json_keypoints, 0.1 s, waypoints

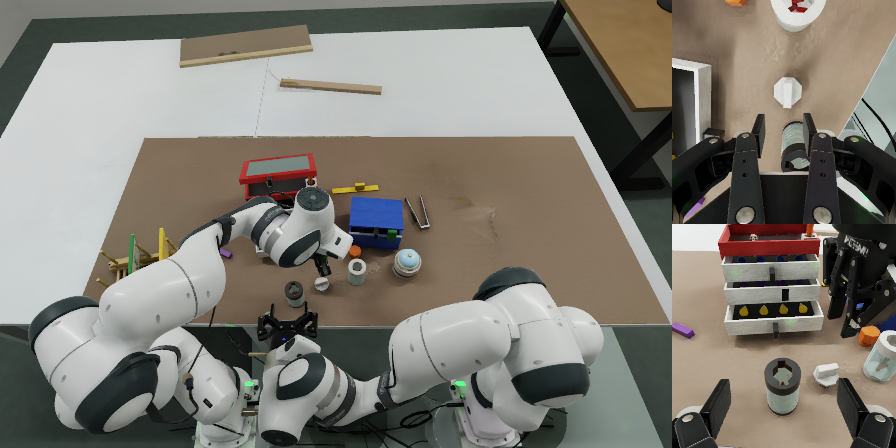R 171 175 190, 89 4 -46, 5 -100 1, 84. L 301 99 152, 1 0 -100, -95 -32 -1, 38. Camera -143 49 1130, 51 0 -86, 0 -100 -1
{"right": {"points": [64.2, 169.8, 245.5, 168.0, 226.3, 189.8, 173.1, 122.9, 190.5]}, "left": {"points": [299.5, 99.6, 272.0, 274.0, 90.1, 151.6, 328.5, 108.3, 152.3]}}

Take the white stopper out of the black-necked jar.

{"right": {"points": [62.0, 169.0, 248.4, 166.5, 226.4, 194.5, 171.8, 122.3, 194.8]}, "left": {"points": [297.0, 101.1, 288.7, 269.5, 91.6, 168.8, 324.3, 109.7, 168.7]}}
